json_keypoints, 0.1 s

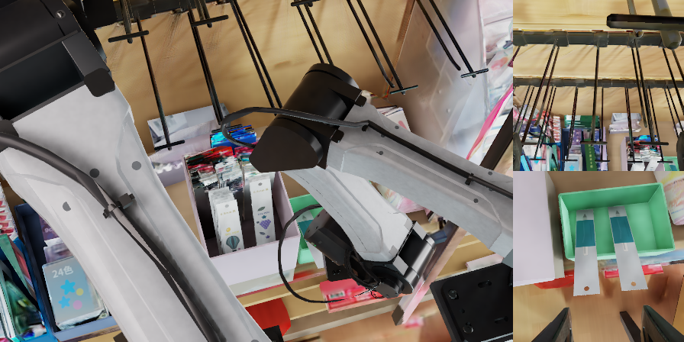R 215 -87 215, 54 -6 -84, -11 -99 0, 46. L 278 242 825, 84 2 -54, 2 -100 1, 98. Camera -146 162 1227, 46 -13 -88, -27 -96 0
{"right": {"points": [149.7, -80.2, 315.8, 218.0, -54.7, 215.0, 211.1, -119.9, 215.2]}, "left": {"points": [177.5, 239.8, 889.3, 279.7, 182.6, 824.8, 277.2, 300.6, 824.2]}}

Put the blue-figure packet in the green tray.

{"done": true}
